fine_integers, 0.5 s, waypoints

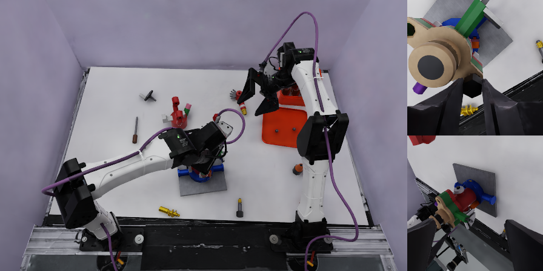R 410 -148 196, 4 66 -75, -6 -75 -66, 81. L 204 7 167, 41 -29 -87, -58 -81 0, 21. Camera -166 15 965, 51 0 -86, 0 -100 0
41007,-14782,19648,-24202,963,-234,8123,20363,677,16728,27555,-8845,7422,2095

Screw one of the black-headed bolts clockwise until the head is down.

40987,-14797,19611,-24150,856,-261,8216,20085,387,16291,23691,-14986,6307,1398
